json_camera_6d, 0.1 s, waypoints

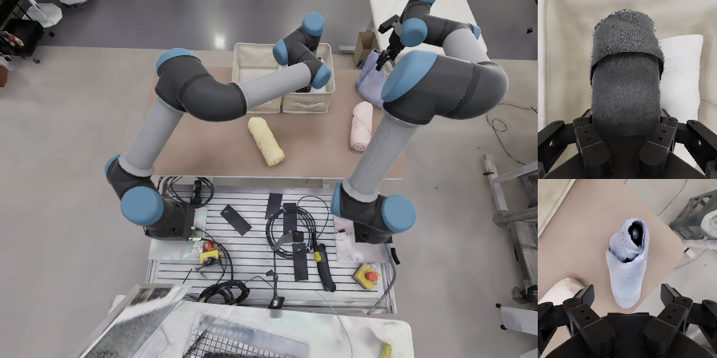R 501 -496 1066, -1 35 94, 77 -60 23, 85. L 149 -484 1125, -1 15 99, 100 1 1, 66. Camera 1000, 1 -35 -94
{"right": {"position": [0.501, -0.496, 1.066], "rotation": [-0.639, -0.722, 0.264, 0.769, -0.597, 0.229], "gripper": 0.085}, "left": {"position": [0.149, -0.484, 1.125], "rotation": [0.012, -0.989, 0.150, 1.000, 0.013, 0.009], "gripper": 0.066}}

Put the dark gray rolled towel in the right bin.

{"right": {"position": [0.500, -0.489, 1.084], "rotation": [-0.639, -0.721, 0.267, 0.769, -0.595, 0.233], "gripper": 0.085}, "left": {"position": [0.149, -0.477, 1.144], "rotation": [0.022, -0.988, 0.155, 1.000, 0.023, 0.003], "gripper": 0.027}}
